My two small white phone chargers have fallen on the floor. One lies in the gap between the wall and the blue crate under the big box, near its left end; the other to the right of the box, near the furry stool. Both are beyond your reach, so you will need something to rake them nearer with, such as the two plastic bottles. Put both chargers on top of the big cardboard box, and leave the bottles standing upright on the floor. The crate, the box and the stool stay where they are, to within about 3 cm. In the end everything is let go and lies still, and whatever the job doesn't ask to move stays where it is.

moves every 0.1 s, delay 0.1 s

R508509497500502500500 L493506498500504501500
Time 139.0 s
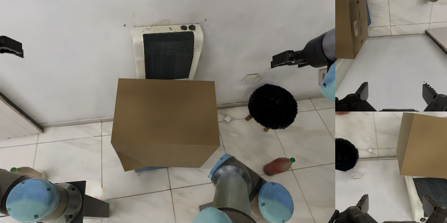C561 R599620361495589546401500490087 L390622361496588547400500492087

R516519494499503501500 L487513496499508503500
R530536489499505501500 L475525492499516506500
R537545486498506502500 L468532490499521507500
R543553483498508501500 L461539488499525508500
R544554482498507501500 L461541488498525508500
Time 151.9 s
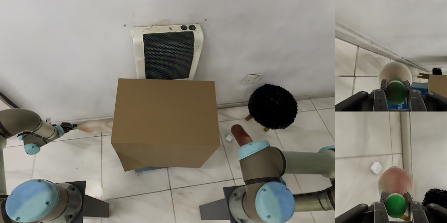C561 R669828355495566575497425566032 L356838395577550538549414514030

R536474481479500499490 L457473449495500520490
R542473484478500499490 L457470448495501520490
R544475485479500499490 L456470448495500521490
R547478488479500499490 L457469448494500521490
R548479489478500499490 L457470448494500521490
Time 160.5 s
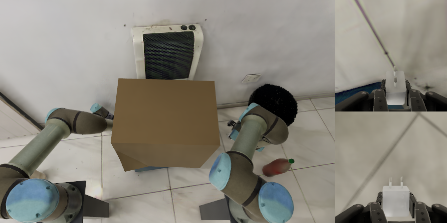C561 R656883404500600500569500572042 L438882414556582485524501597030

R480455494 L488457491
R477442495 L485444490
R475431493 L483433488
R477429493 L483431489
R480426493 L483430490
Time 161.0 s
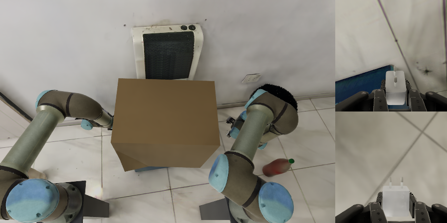C561 R646861400499600500569500572042 L433861409556582485524501597030

R481426493 L484430491
R483426493 L485429491
R483426493 L486429491
R485426494 L486429492
R485425493 L487430493
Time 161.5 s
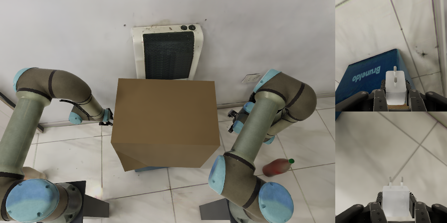C561 R637828396499600500569500572042 L426828404556582485524501597030

R486425493 L488429492
R485425493 L489429493
R486425493 L490428492
R485426493 L491429493
R485426493 L493428492
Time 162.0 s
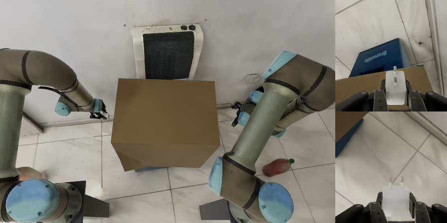C561 R630794392500600500569500572042 L421796400556582486524501597030

R484426492 L494428493
R483426492 L496428493
R481426492 L498429493
R479427492 L501429492
R478428491 L502428492
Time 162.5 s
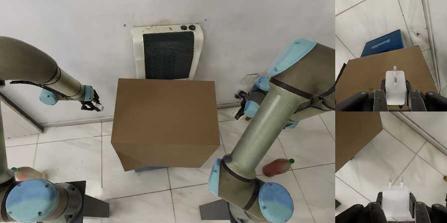C561 R622760389500600500569500572042 L419763397556582486524501597030

R476429491 L506428491
R473430491 L510429491
R468432490 L518431490
R464434489 L522432490
R457439488 L533438488
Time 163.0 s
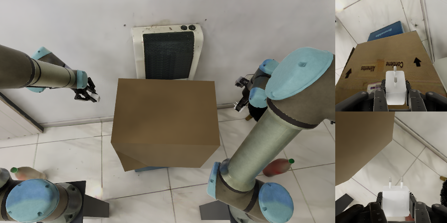C561 R610728384500600500569500572042 L423730393556582486524500597030

R451444488 L539442487
R442455489 L553456486
R437464489 L559465486
R430481489 L568485486
R428492489 L569495487
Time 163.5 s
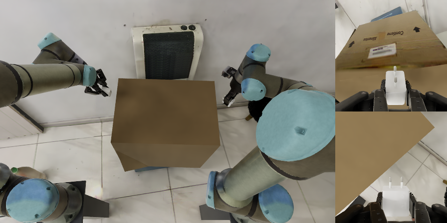C561 R582706378500600500569500572042 L448707387556582486524500597030

R428507490 L568510487
R432515491 L564516488
R450522494 L545522491
R467523496 L529523494
R486522498 L510522497
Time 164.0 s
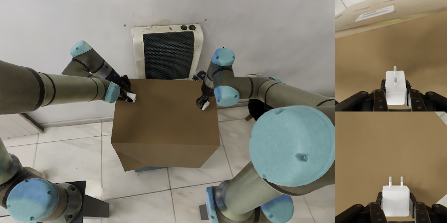C561 R556711375500600501569500572042 L472713383556582486524500597030

R494520498 L505520498
R500512499 L500512499
R500505499 L500506499
hold
hold
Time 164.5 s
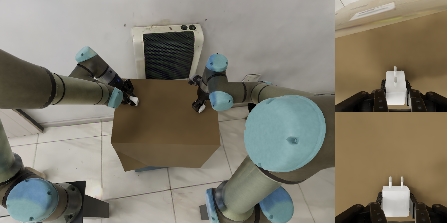C561 R553717375500600500569500572042 L474719382556582486524500597030

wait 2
R500500500499500500524 L500500500500500500536
R500500500500500500524 L500500500500500500536
R500499501500500500524 L500499500500500500536
R500499500500500500519 L500499500500500500529
R500484500500500500527 L495486501500500500537
